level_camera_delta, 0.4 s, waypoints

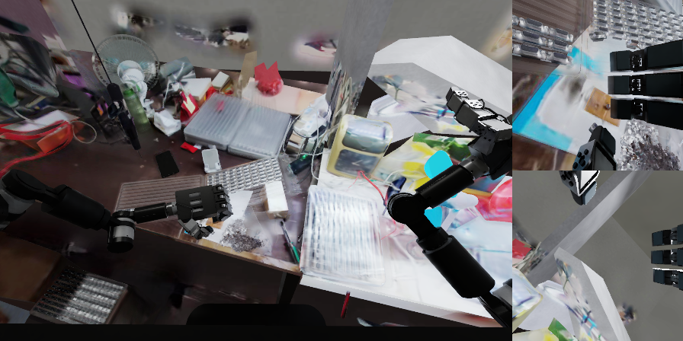R 479 276 481, -19 13 97, -98 5 -20, 114, tips -112 -40 144, -161 -173 131, -136 -195 131, -109 -214 123. L -147 787 446, -5 99 12, 59 -7 80, 20, tips -112 71 126, -95 95 122, -70 112 122, -48 131 116. Base. Camera 805, 0 74 67, 100 0 0

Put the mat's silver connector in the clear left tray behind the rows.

R500500500t500500500i500500500m500500500r500501500 L486501497500500500499t500500500i500499500m500500500r500500500 B500500500
